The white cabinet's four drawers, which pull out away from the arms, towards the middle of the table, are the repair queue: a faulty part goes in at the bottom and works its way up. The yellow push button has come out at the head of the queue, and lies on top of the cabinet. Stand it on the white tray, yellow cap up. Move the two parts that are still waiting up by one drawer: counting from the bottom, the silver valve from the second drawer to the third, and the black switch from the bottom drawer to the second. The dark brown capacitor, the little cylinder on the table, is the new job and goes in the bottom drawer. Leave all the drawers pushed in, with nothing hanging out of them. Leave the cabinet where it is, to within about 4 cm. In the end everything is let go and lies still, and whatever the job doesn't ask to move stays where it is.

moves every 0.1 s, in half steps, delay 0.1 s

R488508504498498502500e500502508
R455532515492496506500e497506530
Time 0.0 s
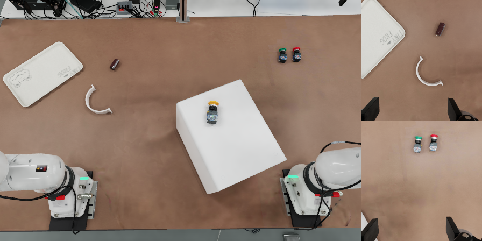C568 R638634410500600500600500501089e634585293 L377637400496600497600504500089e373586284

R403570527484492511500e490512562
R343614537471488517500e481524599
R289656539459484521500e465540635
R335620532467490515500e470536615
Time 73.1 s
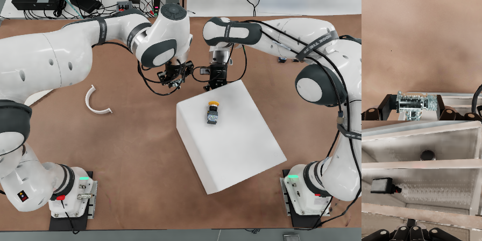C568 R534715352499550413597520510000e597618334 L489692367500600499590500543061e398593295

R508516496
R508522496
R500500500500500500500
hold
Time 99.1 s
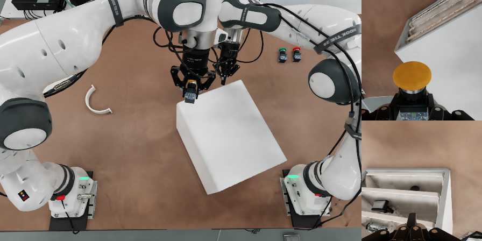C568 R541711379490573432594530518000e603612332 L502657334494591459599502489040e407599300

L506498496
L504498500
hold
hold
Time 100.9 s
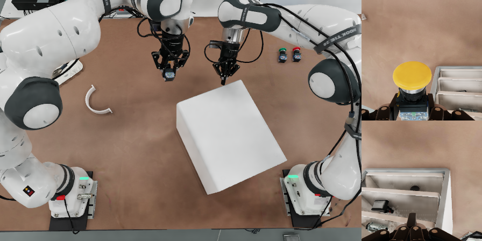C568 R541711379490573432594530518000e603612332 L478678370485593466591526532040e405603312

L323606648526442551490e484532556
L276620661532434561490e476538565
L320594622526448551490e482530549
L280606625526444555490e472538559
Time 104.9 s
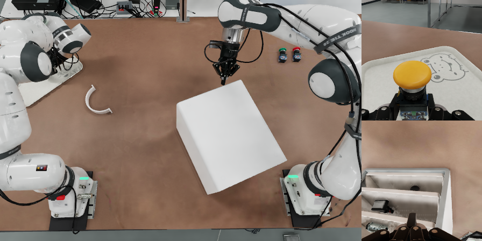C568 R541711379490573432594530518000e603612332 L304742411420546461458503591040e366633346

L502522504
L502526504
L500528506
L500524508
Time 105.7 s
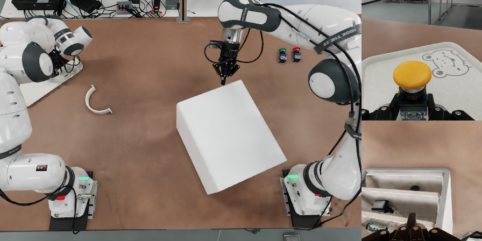C568 R541711379490573432594530518000e603612332 L305746410420547461458503591040e366635347

hold
L500504500
L500510502
L500516502
L500522502
L500526504
L498530504
L498532506
L498532508
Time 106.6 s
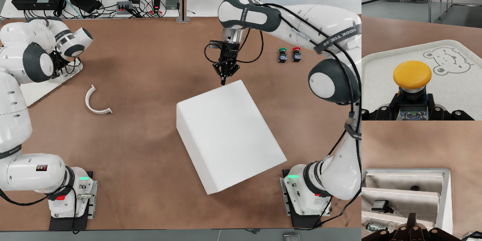C568 R541711379490573432594530518000e603612332 L305748409421547461458504591040e366635347

L498530510
L496530512
L496524514
L496522514
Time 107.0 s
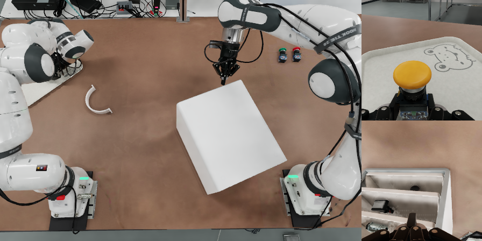C568 R541711379490573432594530518000e603612332 L305750409420547461458504591040e366637348

L496522514
L496522514
L496522514
L500500500
L500500500
hold
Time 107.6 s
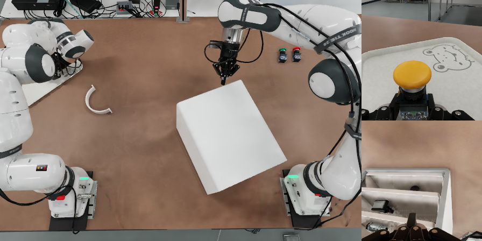C568 R541711379490573432594530518000e603612332 L305750409420546461458503591040e366637348

hold
R500500500500500500540 L500500500500500500540
R500500500500500500540 L500500500500500500540
R500500500500500500540 L500500500500500500540
R500500500500500500540 L500500498500500500534
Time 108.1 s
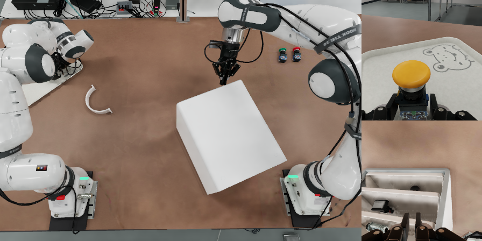C568 R541711379490573432594530518019e603612332 L305750409420546462458503591052e366637348

R500500500500500500540 L500500498500500500521
R500500500500500500540 L500498498500500500509
R500500500500500500529
R500500500500500500517
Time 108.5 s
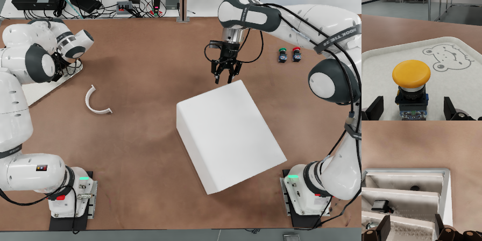C568 R541711379490573432594530518075e603612332 L305750409420546462458503591080e366637348

R500500500500500500505
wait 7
L518482507
L537464517
L538464515
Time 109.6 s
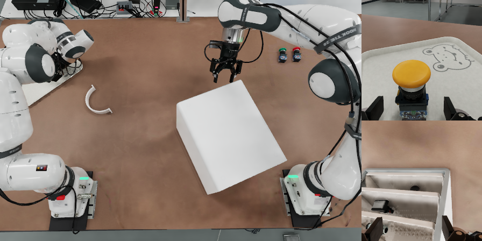C568 R541711379490573432594530518080e603612332 L305750410420547462458503591080e366637348

L547454520
L549454518
L548456516
L538468511
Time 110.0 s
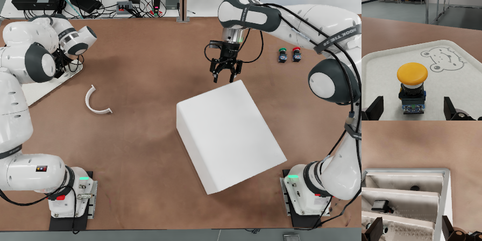C568 R541711379490573432594530518080e603612332 L310745412419546464460501592080e368635347

L536474511496496498500
L532478509496494496500
L532480509496494496500
L532480507496494496500
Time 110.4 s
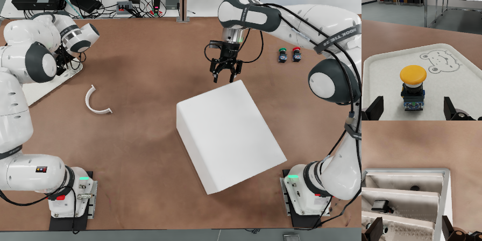C568 R541711379490573432594530518080e603612332 L313741414418545464460500592080e370634346

L532482507494494494500
L532482505494494494500
L532482505494494494500
L530484505494494494500
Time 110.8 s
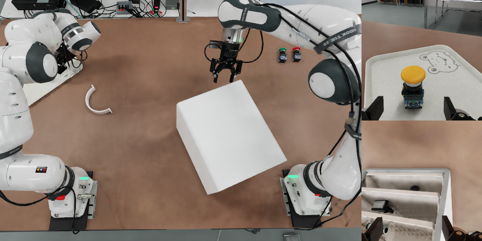C568 R541711379490573432594530518080e603612332 L315739415418545464460500592080e371633346

L526488503494494494500
L522492501494496494500
L520494501494496494500
L518496499494494494500
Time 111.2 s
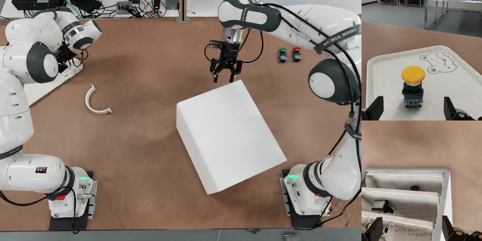C568 R541711379490573432594530518080e603612332 L317738416418545464460500592080e371633346

L516494501496496494500
L510498502
L504502502
hold
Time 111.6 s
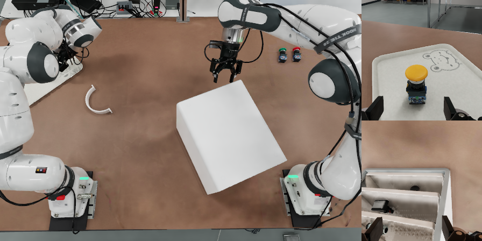C568 R541711379490573432594530518080e603612332 L319736416420546462458503591080e372633346

L500504500
L498504500
hold
hold
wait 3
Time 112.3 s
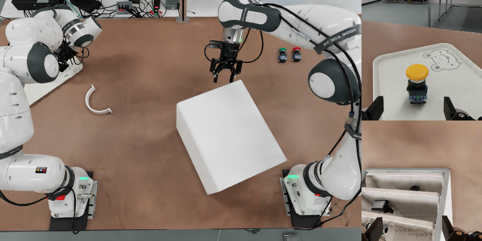C568 R541711379490573432594530518080e603612332 L319737416420547461458504591080e372633346

hold
hold
hold
hold
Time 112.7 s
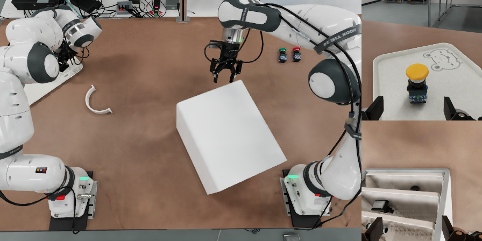C568 R541711379490573432594530518080e603612332 L319737416420547461458504591080e372634347

hold
hold
hold
hold
